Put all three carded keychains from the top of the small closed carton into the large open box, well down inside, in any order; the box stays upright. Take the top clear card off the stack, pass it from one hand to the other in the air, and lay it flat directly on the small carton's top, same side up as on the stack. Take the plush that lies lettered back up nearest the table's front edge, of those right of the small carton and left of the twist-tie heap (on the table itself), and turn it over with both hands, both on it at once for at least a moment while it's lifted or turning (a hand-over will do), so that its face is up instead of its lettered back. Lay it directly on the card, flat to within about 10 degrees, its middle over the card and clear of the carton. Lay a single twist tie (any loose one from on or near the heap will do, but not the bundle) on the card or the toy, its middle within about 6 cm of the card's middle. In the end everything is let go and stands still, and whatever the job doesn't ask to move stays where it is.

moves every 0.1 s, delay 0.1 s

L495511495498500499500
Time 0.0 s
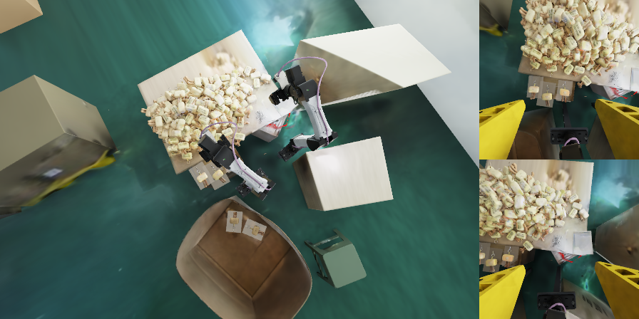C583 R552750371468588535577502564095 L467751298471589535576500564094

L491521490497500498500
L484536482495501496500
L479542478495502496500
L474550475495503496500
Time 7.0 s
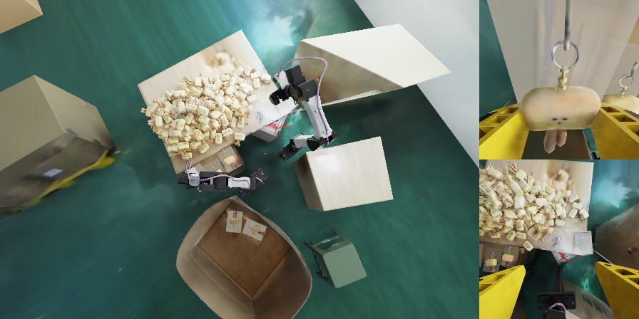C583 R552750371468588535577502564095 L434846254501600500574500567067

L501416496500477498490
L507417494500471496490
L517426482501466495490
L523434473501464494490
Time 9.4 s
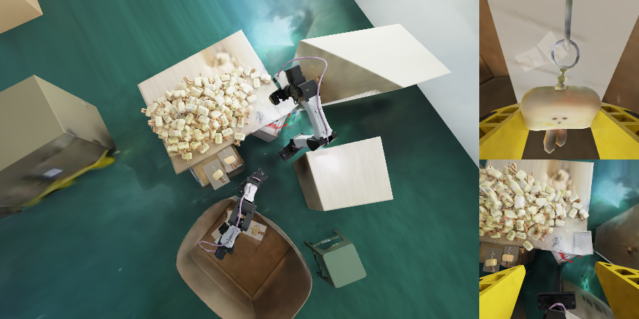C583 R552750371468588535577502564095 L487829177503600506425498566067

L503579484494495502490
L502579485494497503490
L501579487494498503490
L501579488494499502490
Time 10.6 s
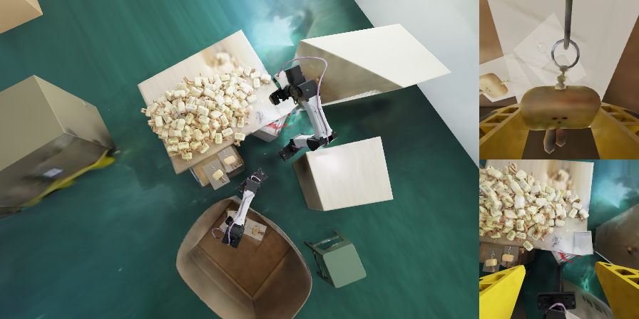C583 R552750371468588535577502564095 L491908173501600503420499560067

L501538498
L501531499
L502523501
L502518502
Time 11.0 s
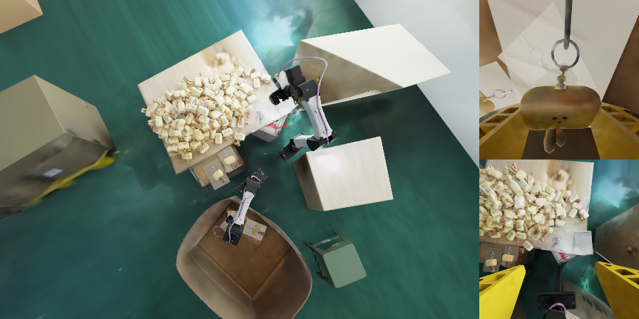C583 R552750371468588535577502564095 L491921171501600501420500561067

L503511503
L503505503
L503502503501501500528
L503501503501501500528
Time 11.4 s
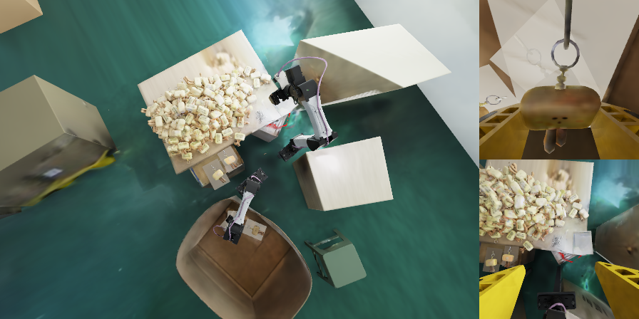C583 R552750371468588535577502564095 L491925171501600501421500561072

L503501503501501500518
L503501504
L502501504
L501501504
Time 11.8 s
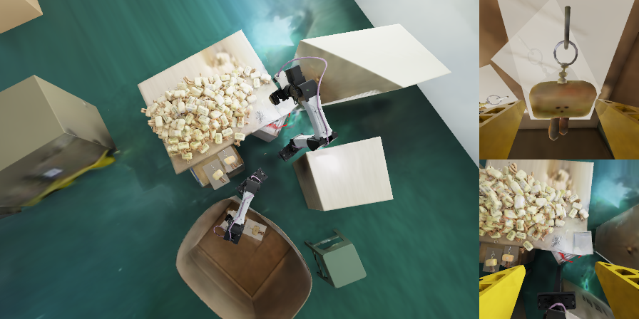C583 R552750371468588535577502564095 L491925171501600501421500561094

L501501504
L501501504
L501501504
L501501504
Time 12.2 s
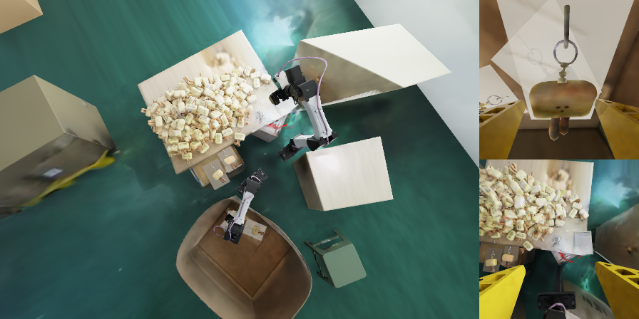C583 R552750371468588535577502564095 L492925171501600501421500561094

L500501503
hold
hold
hold
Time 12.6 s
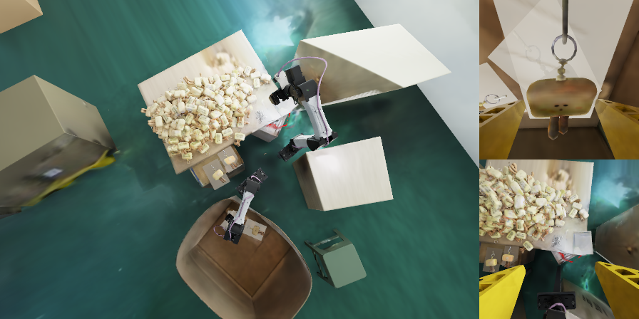C583 R552750371468588535577502564095 L492925172501600501421500562094

hold
L500491499
L500482500
L499464498
L494446486
L487426473494500502500
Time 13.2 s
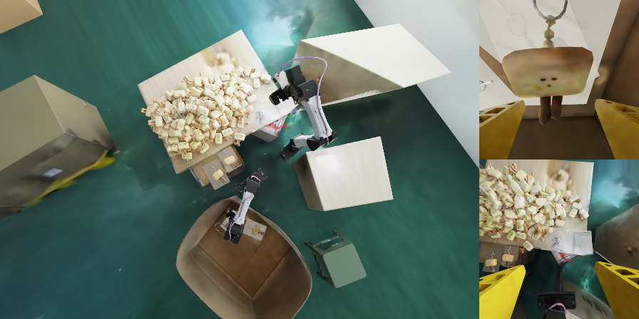C583 R552750371468588535577502564095 L495922180503600508421497561094

L485417470492500502500
L486412479494500502500
L489412489496500501500
L490412496
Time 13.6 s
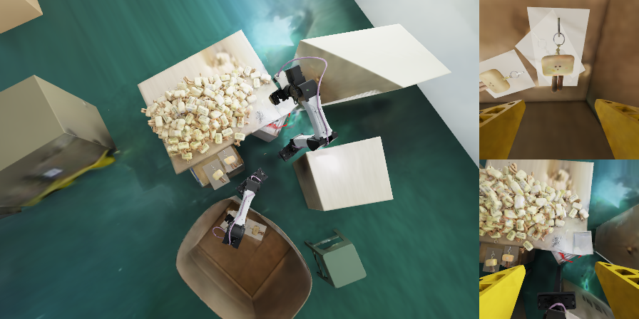C583 R552750371468588535577502564095 L493898175501600503421499561094

L489411499
L489410500
L491410503
L493411507
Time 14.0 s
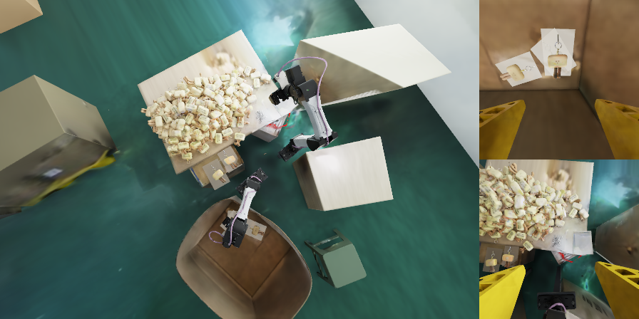C583 R552750371468588535577502564095 L491875174500600500421500562094

L495412511
L495412516503502498500
L495413520504505498500
L494413524504510498500
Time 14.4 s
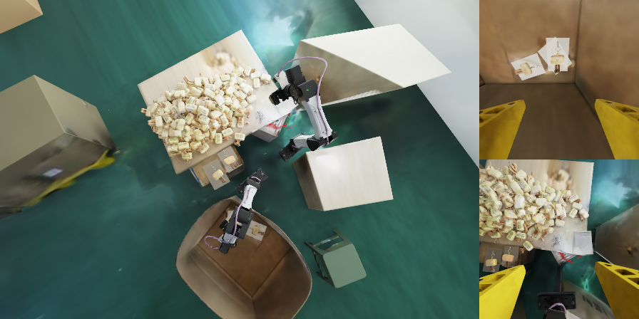C583 R552750371468588535577502564095 L488845174499600498422500562094

L492411524503514498500
L487416530502520498500
L483422536502524498500
L476437546502529498500
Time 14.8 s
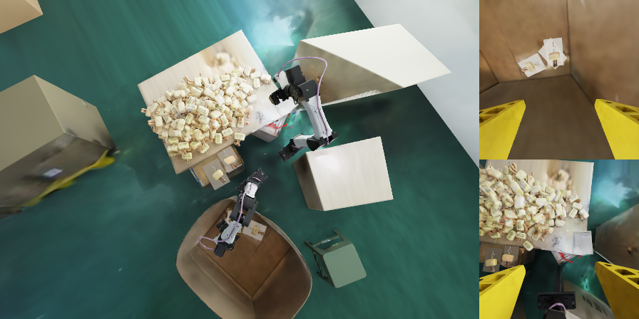C583 R552750371468588535577502564095 L484821179499600499431500572094

L471447550502531498500
L463461556502533498500
L456470557501533499500
L454478560499534500500
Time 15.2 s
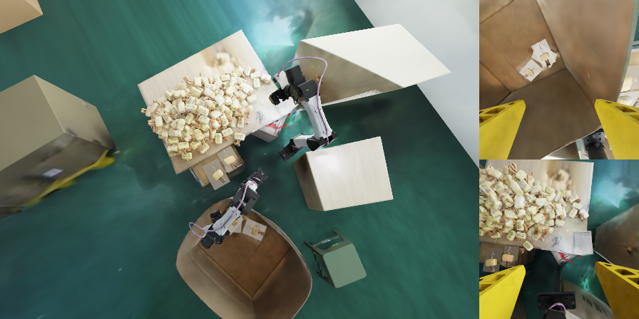C583 R552750371468588535577502564095 L473808195502600502458499591094

L456482560498533501500
L465485562498532503500
L473489564498532503500
L487495568498531503500
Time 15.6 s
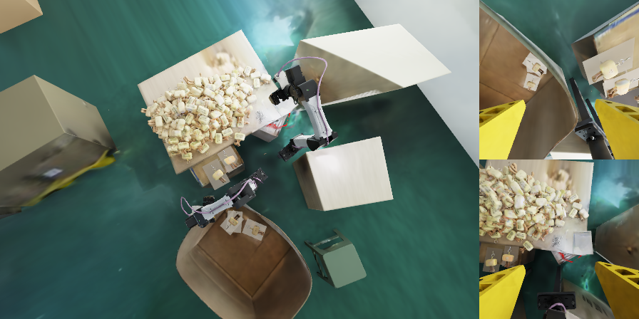C583 R552750371468588535577502564095 L458807215504600502495498600094

L496502572498531503500
L503506573499531504500
L503507573499531505500
L503508573499530506500
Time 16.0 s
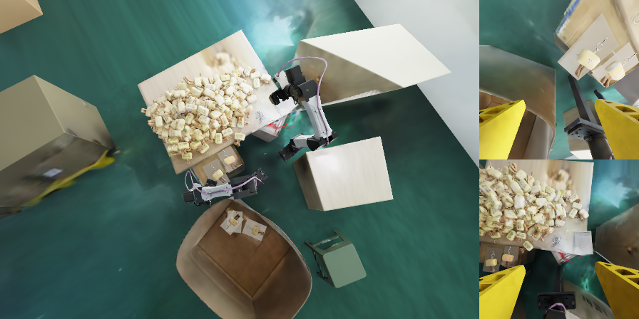C583 R552750371468588535577502564095 L458811240507600501531497595094

L502509573500530506500
L507513570500527507500
L511516566501525507500
L520523560501522506500
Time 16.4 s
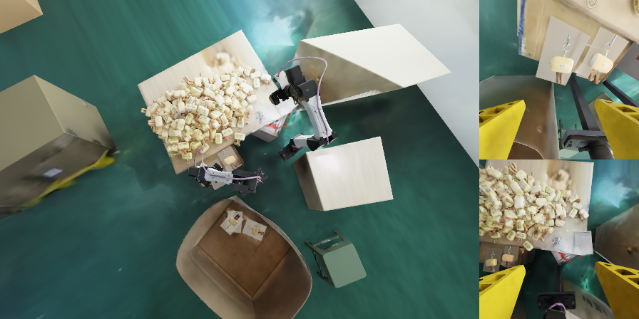C583 R552750371468588535577502564095 L462817264506600499563497577094

L524527555502520506500
L529534548502518505500
L532539543502516505500
L527539537503512505500
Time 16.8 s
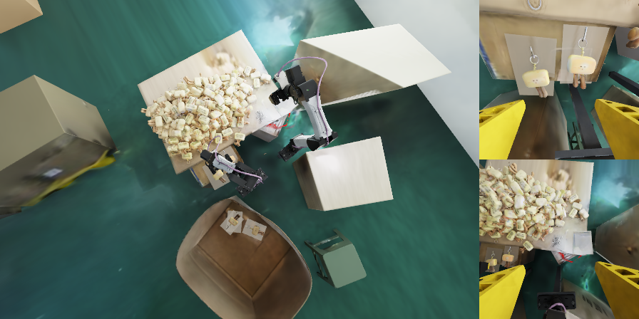C583 R552750371468588535577502564095 L474828280506600496582497557094

L520536533504509506500
L507529527505504506500
L501524522505502506500
L495513517505500506500
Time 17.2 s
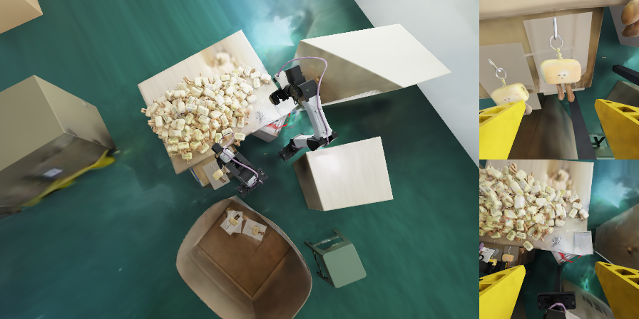C583 R552750371468588535577502564095 L484841287506600495589497546094

L494505513504499505500
L494499510503499504500
L496498507502499503500
L498497505
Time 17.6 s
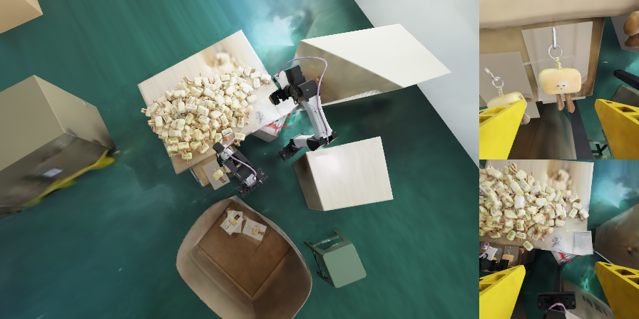C583 R552750371468588535577502564095 L483844290503600498588499547094

L498497504
L498497503
L498497502
L498497502
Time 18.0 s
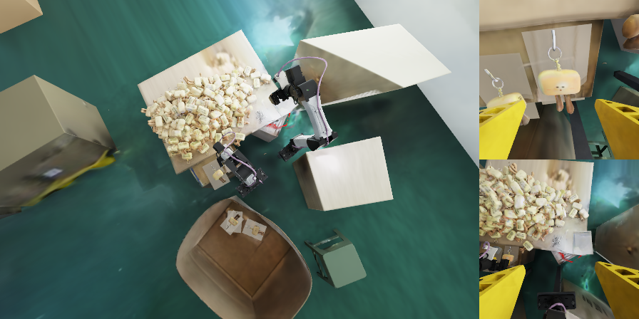C583 R552750371468588535577502564095 L483844290502600498588499547094

L497497502
L497497502
L497498502
L498498501
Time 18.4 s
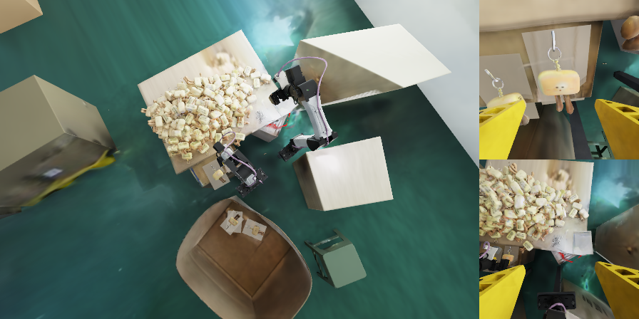C583 R552750371468588535577502564095 L483843291502600498588499547094

L499499501
hold
hold
hold
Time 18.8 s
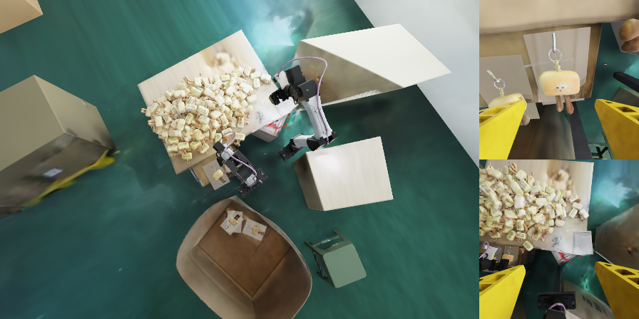C583 R552750371468588535577502564095 L483843291501600499588499547094

R503514502497504499493 L500508501
R506529504495508498493 L500515501500499500500
R511550508492514497486 L500525500500498500500
R513559511491519497486 L503533498499497499500
R517569517491524497486 L504535497499497499500
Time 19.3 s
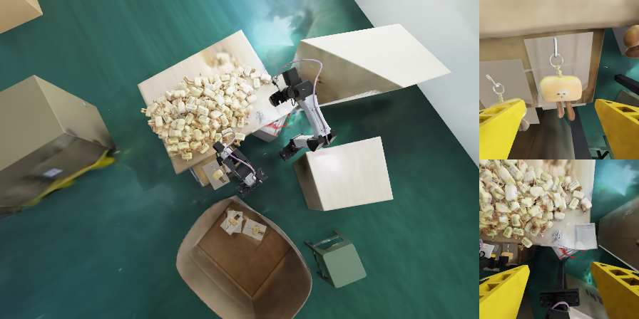C583 R554762370474593527581505559080 L482847292500600500588500548094

R517576521491527497486 L503534497499497499500
R518583524490529496486 L502527499
R518587526489530495486 L502521499
R517588527489531495486 L502514498
